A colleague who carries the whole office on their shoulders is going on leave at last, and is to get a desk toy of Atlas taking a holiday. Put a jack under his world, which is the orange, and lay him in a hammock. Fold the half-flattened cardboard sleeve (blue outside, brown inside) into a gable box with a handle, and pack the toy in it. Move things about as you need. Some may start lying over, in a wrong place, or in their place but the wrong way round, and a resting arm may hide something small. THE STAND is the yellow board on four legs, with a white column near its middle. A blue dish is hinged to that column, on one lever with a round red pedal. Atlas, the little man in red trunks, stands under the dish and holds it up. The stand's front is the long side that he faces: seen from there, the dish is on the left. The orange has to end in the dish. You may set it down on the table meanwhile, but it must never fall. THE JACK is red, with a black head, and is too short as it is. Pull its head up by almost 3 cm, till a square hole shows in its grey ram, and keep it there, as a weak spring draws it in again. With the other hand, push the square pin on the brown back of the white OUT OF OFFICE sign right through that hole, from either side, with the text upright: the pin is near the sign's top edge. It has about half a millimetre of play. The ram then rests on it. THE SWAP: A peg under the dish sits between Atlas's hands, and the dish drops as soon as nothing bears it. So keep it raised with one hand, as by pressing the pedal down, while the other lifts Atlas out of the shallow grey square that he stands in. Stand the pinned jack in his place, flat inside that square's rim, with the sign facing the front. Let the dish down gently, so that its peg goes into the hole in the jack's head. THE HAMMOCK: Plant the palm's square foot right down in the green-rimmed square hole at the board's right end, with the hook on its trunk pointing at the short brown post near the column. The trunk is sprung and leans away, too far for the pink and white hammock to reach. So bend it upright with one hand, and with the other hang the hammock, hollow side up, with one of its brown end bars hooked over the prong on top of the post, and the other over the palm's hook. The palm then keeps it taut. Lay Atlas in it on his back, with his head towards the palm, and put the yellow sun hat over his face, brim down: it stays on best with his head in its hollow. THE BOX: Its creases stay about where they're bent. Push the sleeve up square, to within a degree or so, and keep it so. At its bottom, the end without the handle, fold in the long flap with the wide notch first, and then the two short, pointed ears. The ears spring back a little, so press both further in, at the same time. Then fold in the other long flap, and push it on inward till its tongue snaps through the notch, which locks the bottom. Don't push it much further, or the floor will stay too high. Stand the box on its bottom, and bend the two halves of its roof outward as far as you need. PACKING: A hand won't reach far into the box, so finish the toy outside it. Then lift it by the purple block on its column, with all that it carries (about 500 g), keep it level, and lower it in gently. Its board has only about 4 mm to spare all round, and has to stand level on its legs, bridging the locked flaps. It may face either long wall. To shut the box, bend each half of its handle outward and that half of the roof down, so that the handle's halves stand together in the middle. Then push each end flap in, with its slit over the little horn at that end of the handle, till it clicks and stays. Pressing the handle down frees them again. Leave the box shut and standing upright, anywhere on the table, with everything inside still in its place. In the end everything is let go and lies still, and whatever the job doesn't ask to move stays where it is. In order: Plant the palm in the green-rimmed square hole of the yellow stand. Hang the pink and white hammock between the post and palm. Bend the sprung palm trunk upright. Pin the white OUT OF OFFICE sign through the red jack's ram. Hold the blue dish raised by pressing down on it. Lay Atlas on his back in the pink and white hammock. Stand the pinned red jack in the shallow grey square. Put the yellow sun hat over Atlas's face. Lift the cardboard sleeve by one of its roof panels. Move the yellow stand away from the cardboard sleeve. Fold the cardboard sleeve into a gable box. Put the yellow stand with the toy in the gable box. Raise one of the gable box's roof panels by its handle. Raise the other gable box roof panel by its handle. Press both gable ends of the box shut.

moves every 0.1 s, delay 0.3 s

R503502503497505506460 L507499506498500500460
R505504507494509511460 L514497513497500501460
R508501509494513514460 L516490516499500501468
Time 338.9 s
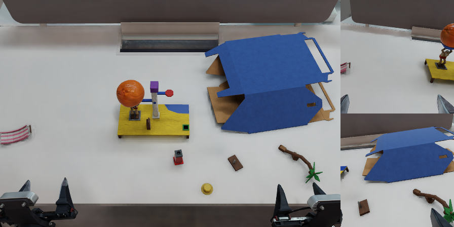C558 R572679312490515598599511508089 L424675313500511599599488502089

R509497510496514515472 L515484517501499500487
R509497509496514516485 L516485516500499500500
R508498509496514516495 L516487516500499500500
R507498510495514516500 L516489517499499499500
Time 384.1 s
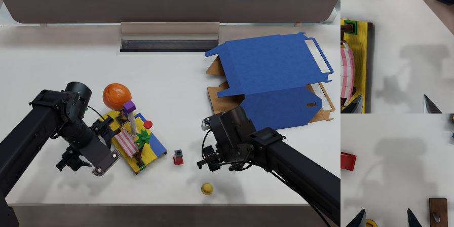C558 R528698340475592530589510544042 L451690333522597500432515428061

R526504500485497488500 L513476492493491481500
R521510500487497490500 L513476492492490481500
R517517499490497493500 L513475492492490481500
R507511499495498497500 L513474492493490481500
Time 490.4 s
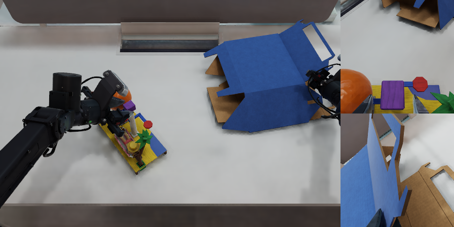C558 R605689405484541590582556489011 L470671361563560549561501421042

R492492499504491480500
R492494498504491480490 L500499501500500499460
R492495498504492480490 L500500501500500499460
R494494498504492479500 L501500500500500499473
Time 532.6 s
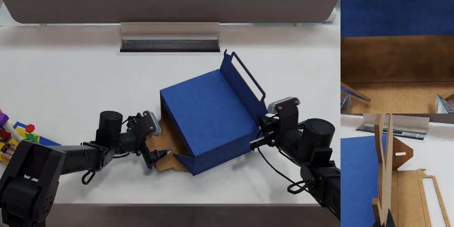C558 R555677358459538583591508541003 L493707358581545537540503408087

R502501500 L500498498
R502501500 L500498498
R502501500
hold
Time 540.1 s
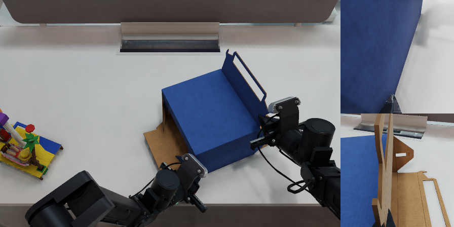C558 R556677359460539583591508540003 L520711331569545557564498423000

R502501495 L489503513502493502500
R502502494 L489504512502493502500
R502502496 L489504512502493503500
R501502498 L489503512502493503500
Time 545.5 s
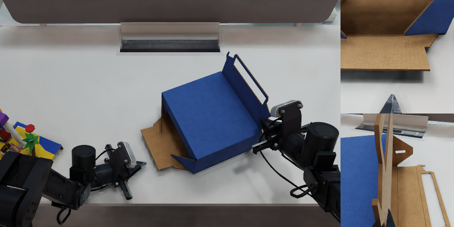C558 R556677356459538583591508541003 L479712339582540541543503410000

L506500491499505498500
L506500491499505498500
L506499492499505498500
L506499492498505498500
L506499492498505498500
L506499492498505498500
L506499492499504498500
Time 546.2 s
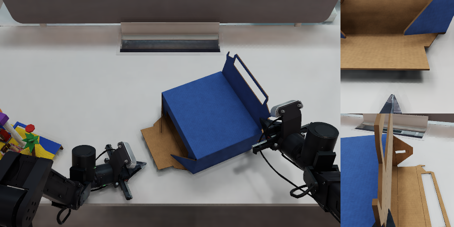C558 R556677356459538583591508541003 L479712339582540541543503410000

L506499492499504497500
L509487488498505499500
L513475484496507500500
L523478488496507500500
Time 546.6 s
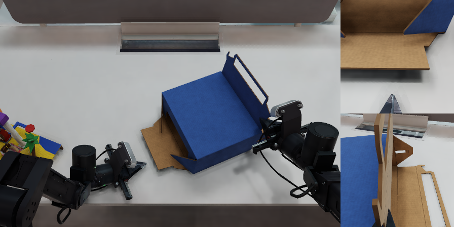C558 R556677356459538583591508541003 L479712339582540541543503410000

L530489492496505500500
L534499496496503500500
L536501500497502499500
L532503503
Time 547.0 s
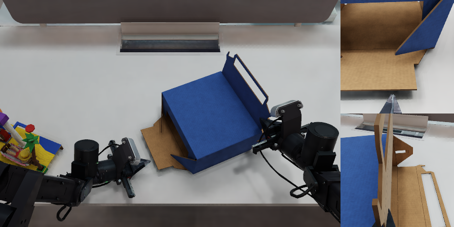C558 R556677356459538583591508541003 L484705338583541537540503408000

L529503505498501499500
L523502505
L519502504499500500500
L517502503
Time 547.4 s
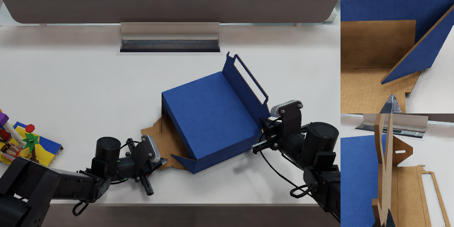C558 R556677356459538583591508541003 L495706340583543536539502408000

L518502503
L518503502499502499500
L518504501
L513502499
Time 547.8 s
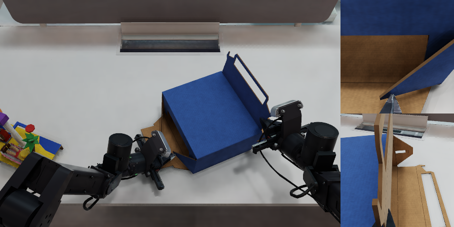C558 R557677356459538583591508541003 L501707345581543539542503409000

L509500496
R499503500 L501499492
R499507500 L495498490
R499506502 L492497488499503499500
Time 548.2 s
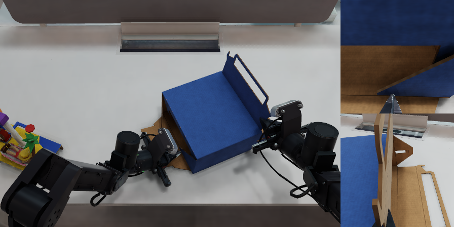C558 R557677356459538583591508541003 L504708346581544539542503409000

R499506502 L492494488499503498500
R500507501 L484492485500504497500
R501507500 L475491482501505497500
R501507499 L479491485501505497500
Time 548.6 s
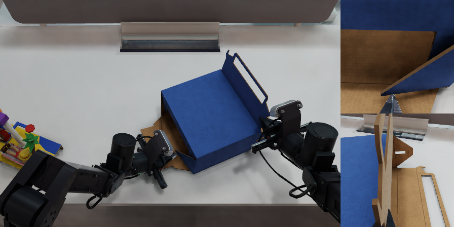C558 R556677357459536583591508542003 L500708345580545540544502410000

R501507499 L481491484501505496500
R501507499 L479491482501506496500
R501507498 L478491483501506496500
R501507498 L490493486501505496500
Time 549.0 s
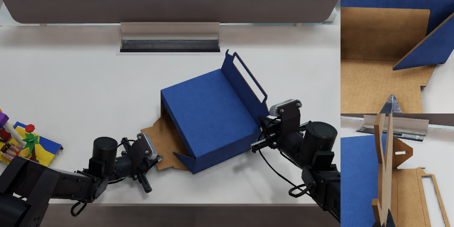C558 R556677357459536583591508542003 L490707341580544541545502411000

R501507499 L496502488500505497500
R501507498 L496506490500505497500
R502507498 L495508491500505497500
R501507498 L499505491500505497500
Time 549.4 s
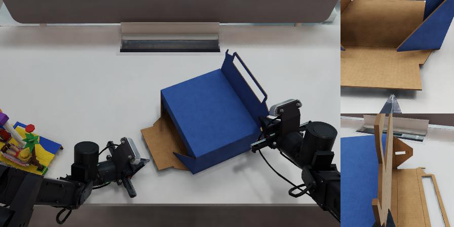C558 R556677357459536583591508542003 L481705338581541542545503411000

R501505498 L505504492500506497500
R501504498 L507505494500506498500
R501504498 L507507494499505498500
R501503498 L507505495500504498500
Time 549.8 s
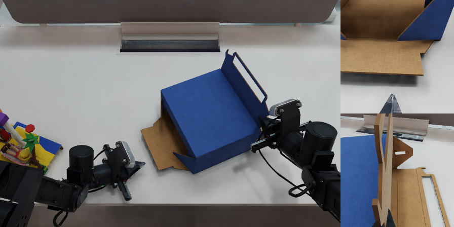C558 R556677357459536583591508542003 L478708337582540542545503411000

R501502498 L507505495499504498500
R501501498 L507506495499504498500
L506504495499504498500
L506501494499504498500
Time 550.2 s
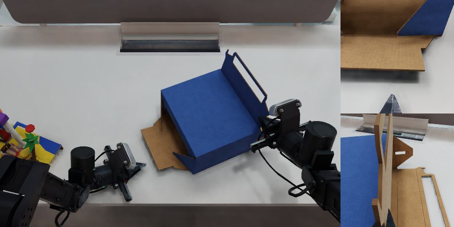C558 R556677357459537583591508541003 L479711338582540541544503410000

L506499494500504498500
L506499493499504498500
L506499493499504498500
L505500493499504498500
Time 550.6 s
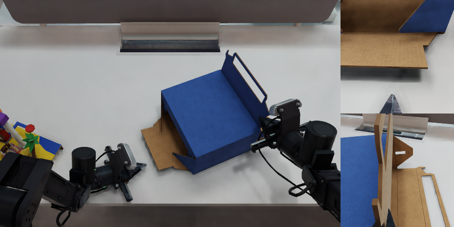C558 R556677357459538583591508541003 L479712338582540541544503410000

L505500493499504498500
L506500493498504498500
L506499492498504498500
L506499492498504498500
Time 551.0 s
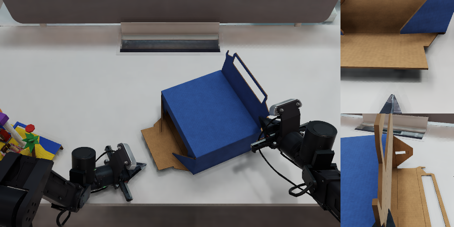C558 R556677357459538583591508541003 L479712338582539542544504410000

L506500492498504498500
L506500492498504498500
L506499493498504498500
L505499493498504498500
L512500493498505498500
L520500493498506498500
L523500494497506497500
L522501496497505498500
L522500497498505498500
L522500496498505498500
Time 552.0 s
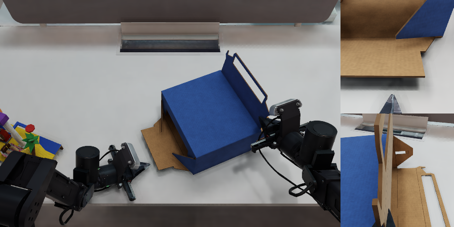C558 R556677357459538583591508541003 L482712338583539540542503409000

L520492496497505498500
L518482498497504498500
L518476499498503498500
L519475499499503498500
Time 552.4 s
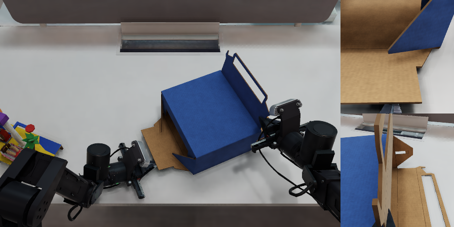C558 R556677357459538583591508541003 L489712340584539537539502408000

L522480500498503499500
L526482501498504499500
R497500499 L530482502500504498500
R495500499 L532483503501504497500
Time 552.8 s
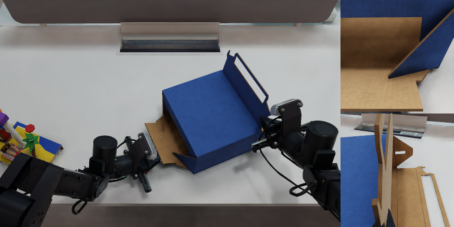C558 R557677357460538583591508540003 L494705342584539537540501408000

R492499498500496501498 L532487503500505497500
R490499496500495501498 L531494503499504497500
R486500495500493501498 L528496502499504498500
R484500494500492501498 L527496502500503498500
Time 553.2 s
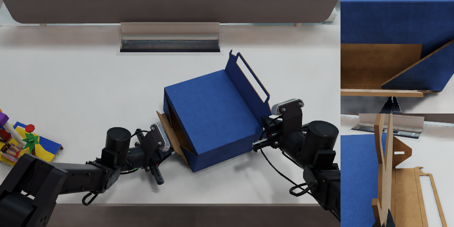C558 R557677357461539584592507539003 L503700346584540537539501408000

R483500493500491501498 L527492503501504497500
R478500491500488502498 L530492502501504497500
R477499491500488503498 L523493498501504498500
R478499491500488503498 L515494494500504498500
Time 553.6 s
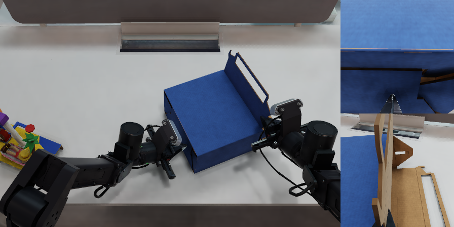C558 R557677357462539584592506539003 L509701349584541536540500408000

R480499492499489504498 L510497493499504498500
R481499492499490504498 L509497493499504498500
R486499495500493504498 L500497489500504498500
R493499497500496504498 L490497485500504498500
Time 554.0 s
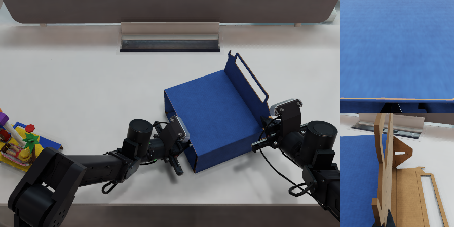C558 R557677357462539584592505539003 L513700351584540537540501408000

R495499498500497503498 L479497481499504498500
R498499500500499502498 L477496481500505498500
R500499501500500502498 L481495483501505498500
L493495486501505498500
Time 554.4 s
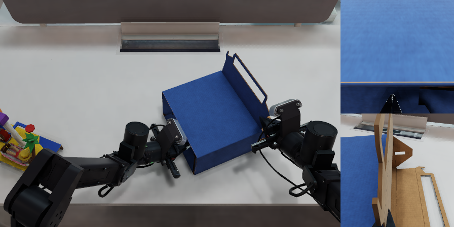C558 R556677357460538583591506541003 L508701348584540537540500409000

L495495487501505498500
L494495487500505498500
L493495487500505498500
L495496489500505498500
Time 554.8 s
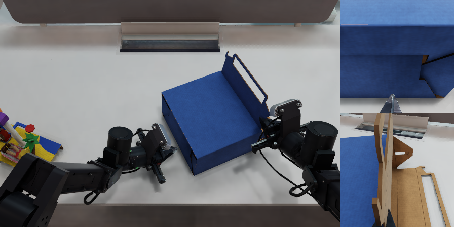C558 R556677357459538583591507541003 L501701345584540537541500409000

L498497489500505498500
L499496489500505498500
L499495489500505498500
L498495489500505498500
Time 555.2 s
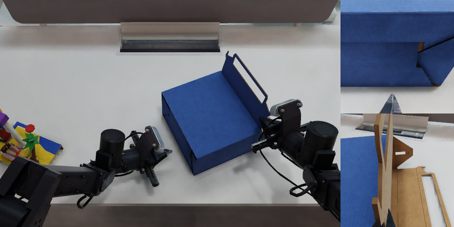C558 R556677357459538583591508541003 L497701343584540537541500409000

L499497489500505498500
L502497490500505498500
L504496492500505498500
L505495493500505497500
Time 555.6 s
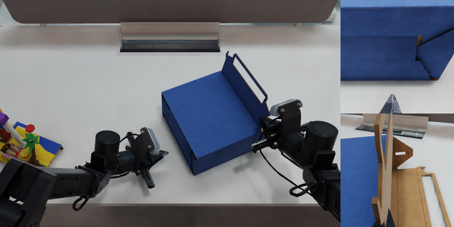C558 R556677357459538583591508541003 L494701342584540537541501409000

L506496493500505498500
L506496493500505498500
L506497492499505498500
L506497492499505498500
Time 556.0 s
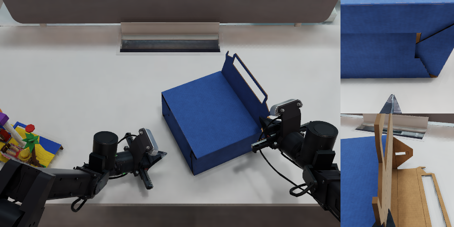C558 R556677357459538583591508541003 L494700342584539537540501408000

L506497492499505498500
L506497492499505498500
L506497492499504498500
L506497492499504498500
L504497495499503499500
L504498495500503499500
L504498495499503499500
L504498495500503498500
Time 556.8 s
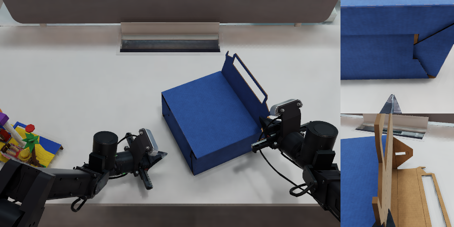C558 R556677357459538583591508541003 L494700341585539536539500408000

L504498495500503498500
L504498495500503498500
L503499495499503499500
L503500494499503499500
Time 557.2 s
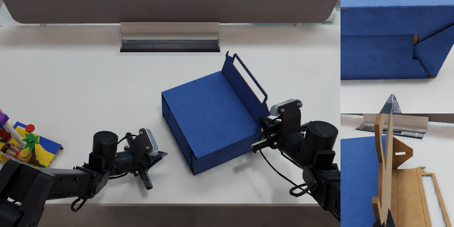C558 R556677357459538583591508541003 L494700341585539536539501408000

L504500494499503499500
L504499494499503499500
R500502500 L497486492499503499500
R500504500 L490473489499503499500
R500506500 L487466488499503499500
R501505500 L485469488499502500500
R501505499 L484472488498501500500
